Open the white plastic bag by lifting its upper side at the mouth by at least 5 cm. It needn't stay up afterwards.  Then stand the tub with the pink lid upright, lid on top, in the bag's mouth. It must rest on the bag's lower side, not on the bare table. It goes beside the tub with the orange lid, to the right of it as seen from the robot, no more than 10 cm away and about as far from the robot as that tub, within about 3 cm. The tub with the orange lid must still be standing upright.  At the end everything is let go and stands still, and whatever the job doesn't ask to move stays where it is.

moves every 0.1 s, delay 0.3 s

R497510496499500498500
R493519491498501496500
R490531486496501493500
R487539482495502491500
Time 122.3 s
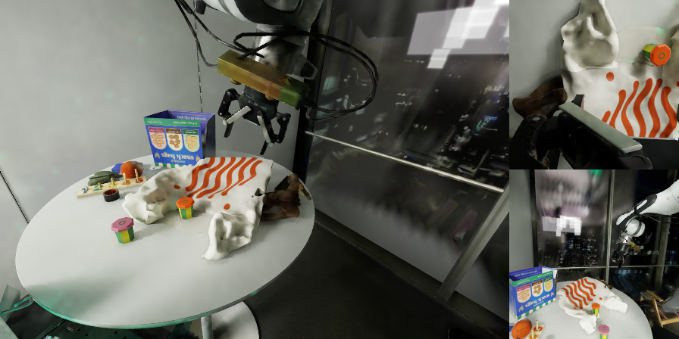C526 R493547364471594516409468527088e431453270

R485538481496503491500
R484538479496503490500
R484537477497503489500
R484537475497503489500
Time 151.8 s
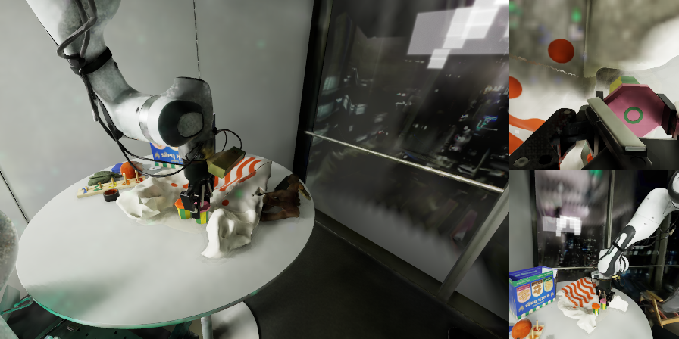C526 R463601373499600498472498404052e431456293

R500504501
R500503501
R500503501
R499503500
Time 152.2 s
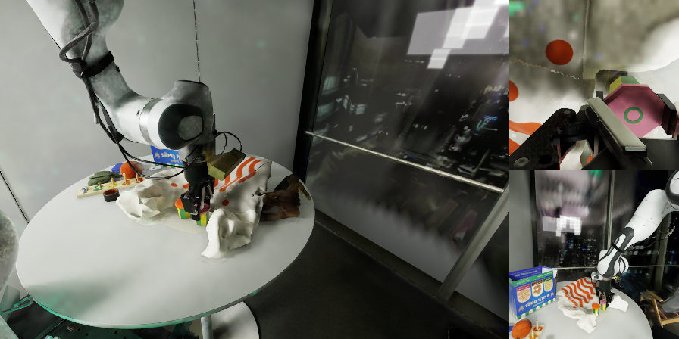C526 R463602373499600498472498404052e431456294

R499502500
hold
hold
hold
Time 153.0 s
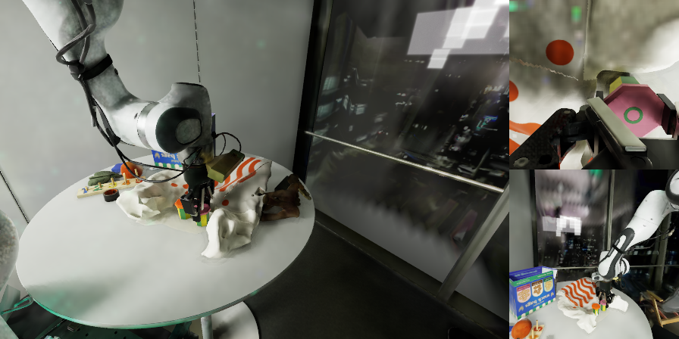C526 R463603373500600500472500404052e431456294

R500500500500500500509
hold
hold
hold
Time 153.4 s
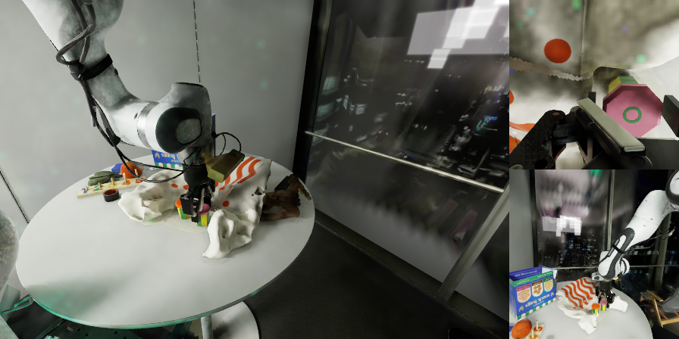C526 R463603373500600501472501404067e431456294

hold
hold
hold
hold
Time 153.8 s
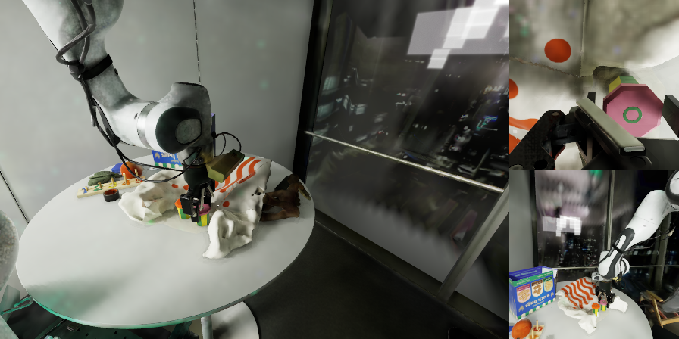C526 R463603373500600501472501404067e431456294

hold
R500489500
R500479500
R500460500
R500443498
R501434496
R502431494
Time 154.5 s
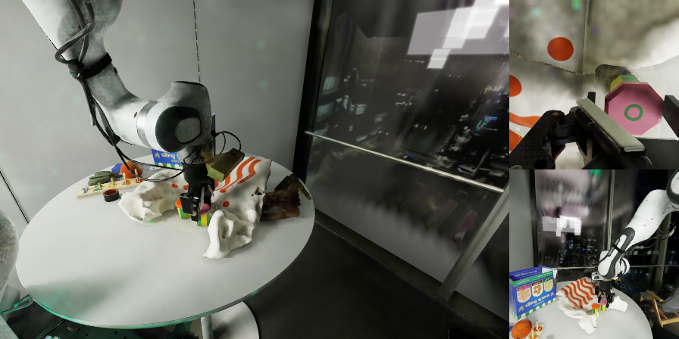C526 R463601374500600502472501404067e431456291

R503440492498502499500
R503450491497502498500
R504468490497503497500
R505482491497503497500
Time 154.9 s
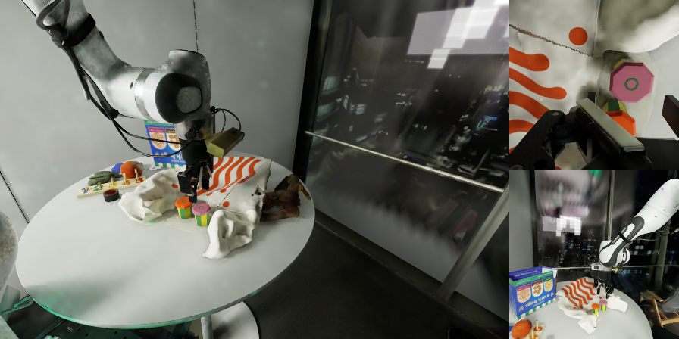C526 R462584376498600503474502404067e431454280

R506492491496503497500
R507496491496502497500
R507497491496502497500
R507497492496502497500
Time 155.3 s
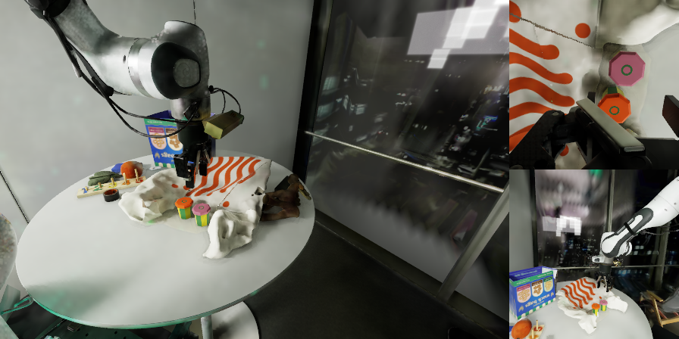C526 R462576375497600504473503404067e430453273

R506496494497502498500
R503496497498502498500
R502496499
R500498500
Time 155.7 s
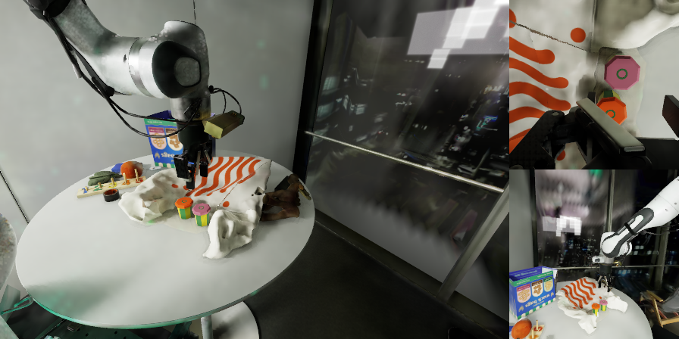C526 R463577374499600501472501404067e430453272

hold
hold
hold
hold
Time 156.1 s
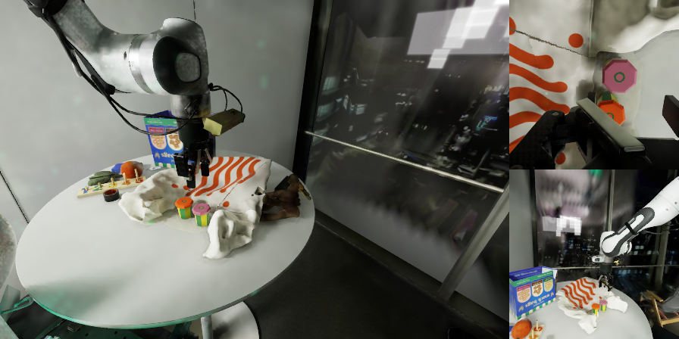C526 R463575373500600500471500404067e430453272

hold
hold
hold
hold
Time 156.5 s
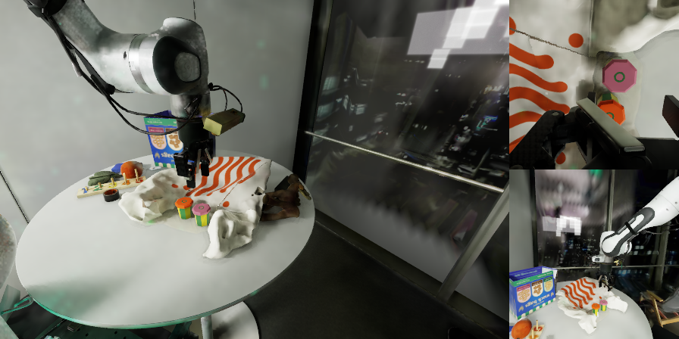C526 R463575373500600500471500404067e430453272

hold
hold
hold
hold
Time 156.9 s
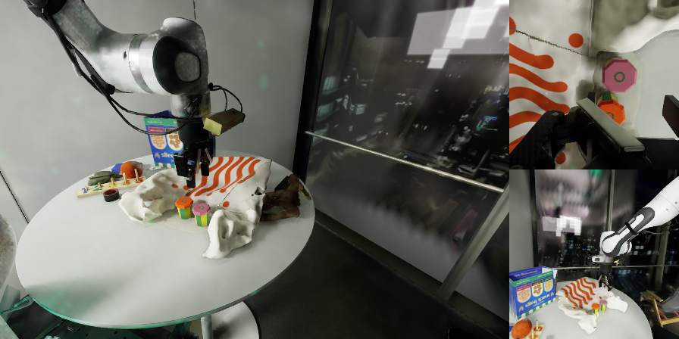C526 R463575373500600500471500404067e430453272

hold
hold
hold
hold
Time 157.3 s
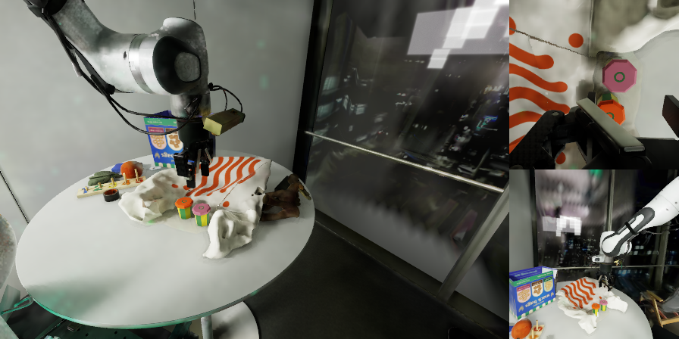C526 R463575373500600500471500404067e430453272

done
